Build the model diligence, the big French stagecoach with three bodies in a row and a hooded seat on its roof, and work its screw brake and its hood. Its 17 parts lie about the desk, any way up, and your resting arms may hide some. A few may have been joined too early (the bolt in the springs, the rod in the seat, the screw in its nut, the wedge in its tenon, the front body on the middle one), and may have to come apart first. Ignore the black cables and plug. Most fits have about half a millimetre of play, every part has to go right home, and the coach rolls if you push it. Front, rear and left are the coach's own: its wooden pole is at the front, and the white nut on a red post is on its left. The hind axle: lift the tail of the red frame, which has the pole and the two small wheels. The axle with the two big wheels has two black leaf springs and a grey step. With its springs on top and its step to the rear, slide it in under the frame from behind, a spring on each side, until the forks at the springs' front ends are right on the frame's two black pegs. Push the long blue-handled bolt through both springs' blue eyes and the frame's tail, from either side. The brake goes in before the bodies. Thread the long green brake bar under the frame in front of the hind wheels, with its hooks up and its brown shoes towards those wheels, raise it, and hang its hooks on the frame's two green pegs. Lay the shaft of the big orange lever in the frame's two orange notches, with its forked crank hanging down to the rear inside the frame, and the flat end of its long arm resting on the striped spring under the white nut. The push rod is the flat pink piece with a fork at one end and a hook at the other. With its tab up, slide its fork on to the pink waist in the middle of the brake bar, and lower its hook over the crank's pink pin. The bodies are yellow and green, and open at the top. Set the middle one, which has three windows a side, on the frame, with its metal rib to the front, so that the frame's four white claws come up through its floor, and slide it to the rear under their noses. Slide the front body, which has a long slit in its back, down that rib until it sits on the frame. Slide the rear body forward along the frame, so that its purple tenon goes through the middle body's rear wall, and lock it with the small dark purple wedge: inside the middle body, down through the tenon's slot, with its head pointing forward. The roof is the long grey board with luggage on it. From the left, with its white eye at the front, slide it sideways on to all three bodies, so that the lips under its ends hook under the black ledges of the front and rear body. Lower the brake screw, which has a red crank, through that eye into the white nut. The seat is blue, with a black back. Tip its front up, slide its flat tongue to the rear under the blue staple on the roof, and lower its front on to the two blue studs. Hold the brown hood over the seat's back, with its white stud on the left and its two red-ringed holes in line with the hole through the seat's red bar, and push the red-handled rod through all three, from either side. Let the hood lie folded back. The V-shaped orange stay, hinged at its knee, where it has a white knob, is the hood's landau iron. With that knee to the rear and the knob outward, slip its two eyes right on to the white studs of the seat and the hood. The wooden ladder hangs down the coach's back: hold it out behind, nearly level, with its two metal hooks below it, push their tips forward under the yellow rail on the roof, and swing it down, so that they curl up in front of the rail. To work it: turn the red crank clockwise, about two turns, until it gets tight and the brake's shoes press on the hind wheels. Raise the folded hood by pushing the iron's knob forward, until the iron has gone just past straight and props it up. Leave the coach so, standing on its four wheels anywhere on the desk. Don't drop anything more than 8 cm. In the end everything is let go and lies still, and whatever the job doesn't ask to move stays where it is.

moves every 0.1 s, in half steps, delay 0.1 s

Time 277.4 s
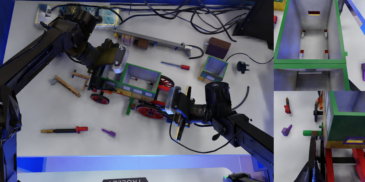C567 R531696315416549524527500596008 L502689338569569479472500404085

hold
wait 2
L482478503
L463458509
L448444514
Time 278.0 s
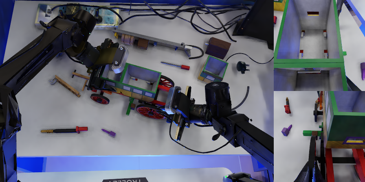C567 R531696315416549524527500596008 L500686339569570479471500404085

L443442514
L446444509
L447446506
L467470502
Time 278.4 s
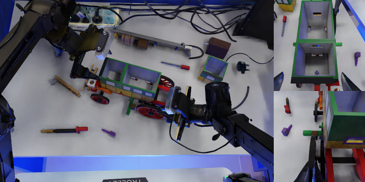C567 R531696315416549524527500596008 L489674343569570482472503404085

L486492496
L499502496
hold
hold
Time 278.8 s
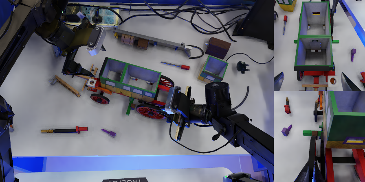C567 R531696315416549524527500596008 L487673342569570481472501404085

hold
hold
hold
hold
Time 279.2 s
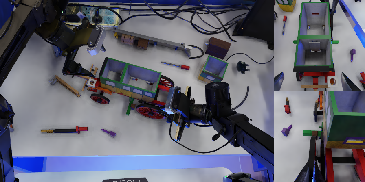C567 R531696315416549524527500596008 L487673342569569480471501404085

R500500500500500500514
R500500500500500500513
R501500502500500500509
hold
